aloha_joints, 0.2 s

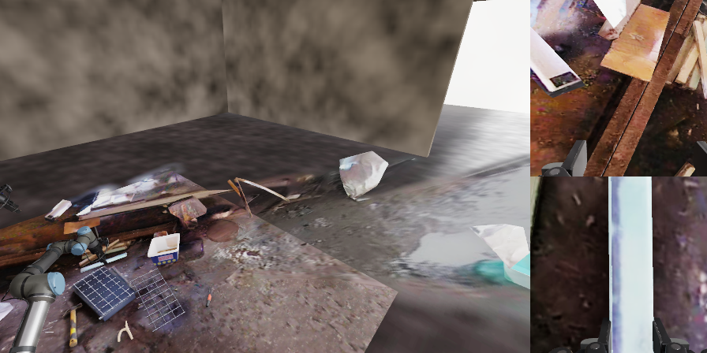R joints -36 -157 -33 -76 80 68, 679 141 20, 20 -6 -98, -27 -96 0, 35. L joints -46 -55 -109 -85 73 40, 376 535 441, 48 1 -87, 0 -100 -2, 87. Camera 373 -1721 1436, 66 60 -44, 67 -74 0
[-0.808, -0.951, -1.899, -1.484, 1.268, 0.702, 1.00, -0.633, -2.746, -0.567, -1.318, 1.401, 1.193, 0.40]

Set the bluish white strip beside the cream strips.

[-0.808, -0.951, -1.899, -1.484, 1.268, 0.702, 1.00, -0.633, -2.750, -0.571, -1.312, 1.401, 1.193, 0.00]
